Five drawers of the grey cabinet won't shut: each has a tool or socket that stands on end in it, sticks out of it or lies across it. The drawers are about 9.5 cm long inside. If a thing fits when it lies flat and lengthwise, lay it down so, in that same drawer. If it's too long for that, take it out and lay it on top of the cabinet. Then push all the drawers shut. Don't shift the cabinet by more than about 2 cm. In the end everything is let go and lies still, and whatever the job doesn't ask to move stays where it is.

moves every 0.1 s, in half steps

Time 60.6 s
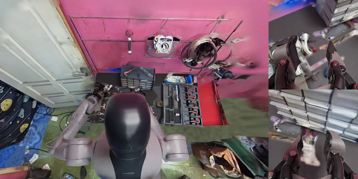C566 R510791380477542588597502524048e561771254 L443785381542547577588499452050e384747259

R514494472493498499538
R513492474494498497525
R509494478496498499507
R509496481
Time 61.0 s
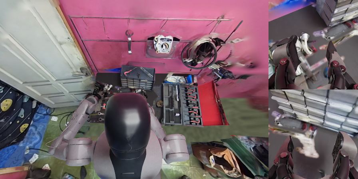C566 R512789376477546586597502525080e563770252 L443785381542547577588499452050e384747259

R509498484497498500500
R506498484494496500500
R508498485
R508496485
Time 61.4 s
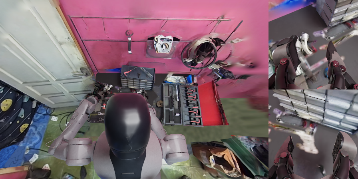C566 R513788373475547584596503527080e565770250 L443785381542547577588499452050e384747259

R505500488497500500500
R503502494
hold
hold
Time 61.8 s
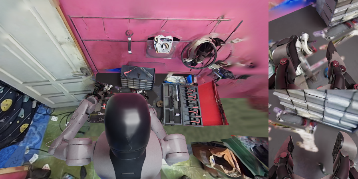C566 R513788372475548584596503527080e566770249 L443785381542547577588499452050e384747259

hold
hold
hold
hold
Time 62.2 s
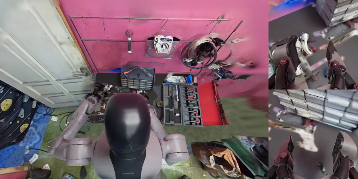C566 R513788372475548584596503527080e566770249 L443785381542547577588499452050e384747259

hold
hold
hold
hold
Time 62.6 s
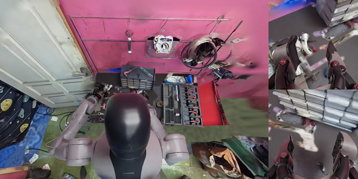C566 R513788372475548584596503527080e566770249 L443785381542547577588499452050e384747259

hold
hold
hold
hold
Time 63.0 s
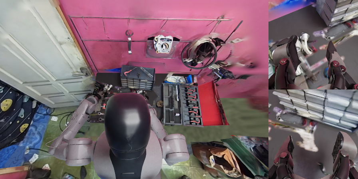C566 R513788372475548584596503527080e566770249 L443785381542547577588499452050e384747259

done
